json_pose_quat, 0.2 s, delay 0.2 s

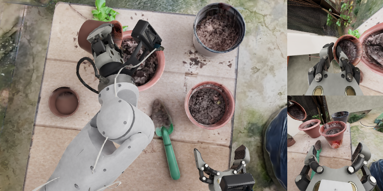R 302 -165 114, 97 22 -11, 20 -97 -14, 120. L 520 157 230, 85 36 -39, -18 -51 -84, 9. Camera 294 41 891, 14 0 -99, 14 -99 1
{"right": {"position": [0.302, -0.165, 0.114], "rotation": [0.120, -0.744, -0.032, -0.656], "gripper": 0.120}, "left": {"position": [0.520, 0.157, 0.230], "rotation": [0.386, -0.776, 0.309, -0.392], "gripper": 0.009}}

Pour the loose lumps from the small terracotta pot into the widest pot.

{"right": {"gripper": 0.121}, "left": {"position": [0.514, 0.122, 0.228], "rotation": [0.483, -0.688, 0.375, -0.391], "gripper": 0.000}}
